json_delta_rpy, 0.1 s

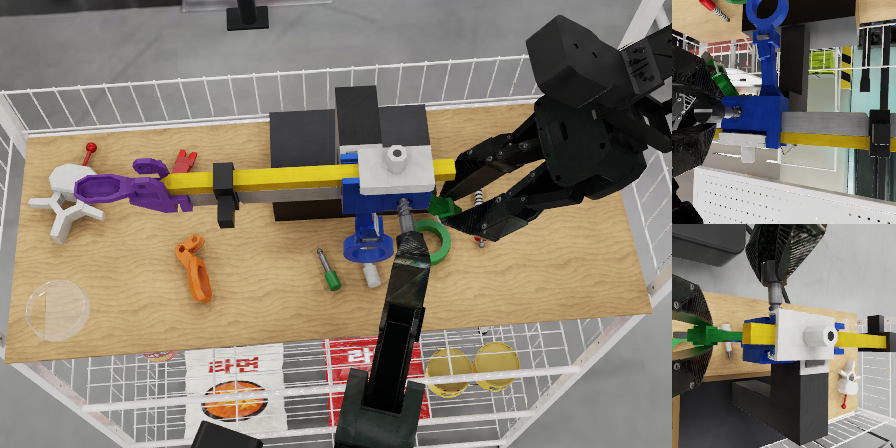R 546 -92 143, -2 66 -75, 100 2 -1, 18. L 485 -43 191, 95 -30 -2, 3 2 100, 21. Camera 239 38 774, 43 -3 -90, -8 -100 0

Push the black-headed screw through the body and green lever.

{"right": {"grip": 0.00}, "left": {"position": {"x": 0.0, "y": 0.1, "z": 1.5}, "rotation": {"roll": 0.0, "pitch": -0.1, "yaw": -0.4}, "grip": 0.00}}
